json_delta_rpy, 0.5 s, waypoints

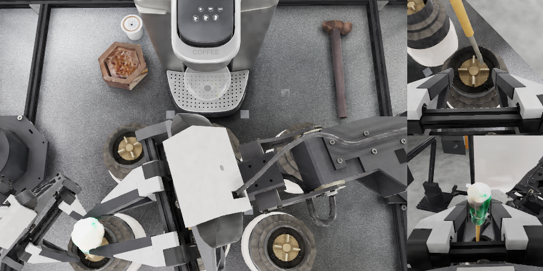R -157 104 451, -28 94 -22, 96 28 -1, 24. L -170 213 164, -46 -68 -57, -82 57 -1, 50. Camera -163 -2 805, 27 2 -96, 0 -100 -2

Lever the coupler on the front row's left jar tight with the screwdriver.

{"right": {"position": {"x": 2.5, "y": 11.9, "z": -8.6}, "rotation": {"roll": -0.8, "pitch": 0.0, "yaw": -0.8}, "grip": 0.00}, "left": {"position": {"x": 2.1, "y": 3.6, "z": -7.5}, "rotation": {"roll": 1.2, "pitch": -0.9, "yaw": 0.0}, "grip": 0.70}}
